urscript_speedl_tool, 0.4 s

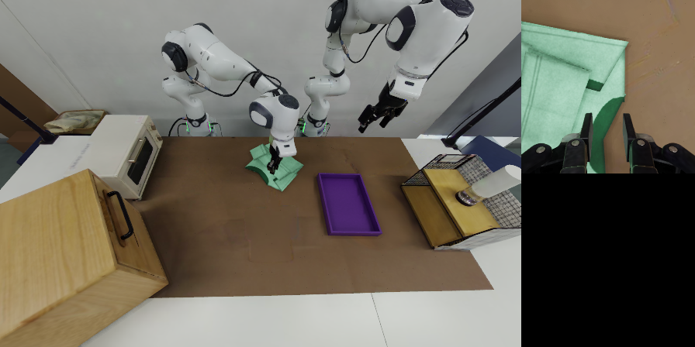R 87 703 520, -4 100 -8, -49 -9 -87, 30. L 406 445 517, -1 100 2, -94 0 -34, 89. Camera 799, 3 82 58, 100 -4 0

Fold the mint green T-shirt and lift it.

speedl(in_tool([0.005, 0.024, 0.000, 0.03, 0.09, -0.04]), a=5) # right
rq_move(168) # right
speedl(in_tool([0.032, -0.016, 0.054, 0.00, 0.00, 0.07]), a=5) # left
rq_move(25) # left
